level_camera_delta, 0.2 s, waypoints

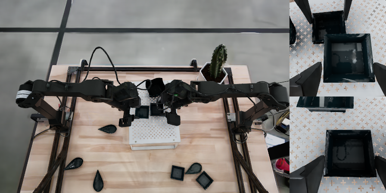R 74 853 343, -65 76 0, 0 0 100, 60. L -31 818 318, 58 82 -1, -7 4 -100, 60. Camera 1040, 0 90 43, 100 0 0

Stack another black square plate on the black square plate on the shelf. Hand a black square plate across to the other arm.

R500505500500500500513 L508498506499499501489
